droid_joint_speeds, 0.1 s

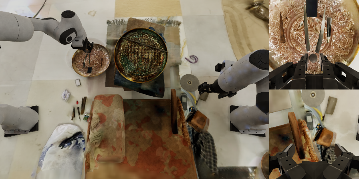R joints -1 -41 1 -153 0 113 46, 74 -382 322, 1 1 -100, -23 -97 -1, 85. L joints 39 29 2 -112 -1 140 99, 494 338 92, 0 0 -100, -1 100 0, 24. Camera -154 -23 1017, 34 1 -94, 0 -100 -1

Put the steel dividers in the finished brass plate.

[0.00, 0.00, 0.00, 0.00, 0.00, 0.00, 0.00, 0.00, 0.02, 0.37, 0.00, 0.28, -0.02, 0.09, 0.03, 1.00]
